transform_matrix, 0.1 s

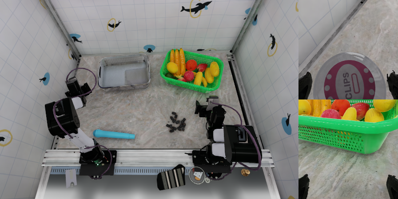R 299 -299 71, 93 6 -36, 3 -100 -8, 92. L 399 476 75, 69 41 -59, 51 -86 0, 91. Camera -176 -29 971, 48 5 -87, 2 -100 -5
right matrix: 0.361 0.034 0.932 0.299 -0.066 -0.996 0.062 -0.299 0.930 -0.084 -0.357 0.071; gripper: 0.092
left matrix: 0.506 0.511 0.695 0.399 0.302 -0.859 0.413 0.476 0.808 0.001 -0.589 0.075; gripper: 0.091

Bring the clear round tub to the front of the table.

right matrix: 0.361 0.035 0.932 0.299 -0.066 -0.996 0.063 -0.299 0.930 -0.084 -0.358 0.071
left gripper: 0.068
